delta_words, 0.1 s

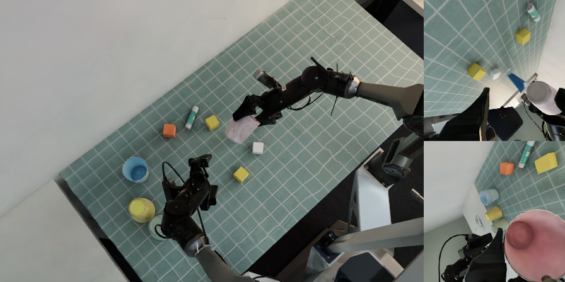R 95 965 359, -75 60 -29, 63 78 -1, 72. L -7 990 213, 35 68 64, -18 -62 76, 89. Camera 1161, 0 96 29, 100 0 0

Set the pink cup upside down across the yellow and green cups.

R right 9 up 19 near 7 tipnear 11 cw 7 tipleft 3 close 41 L right 22 up 21 away 26 tipaway 3 ccw 3 tipright 13 open 1
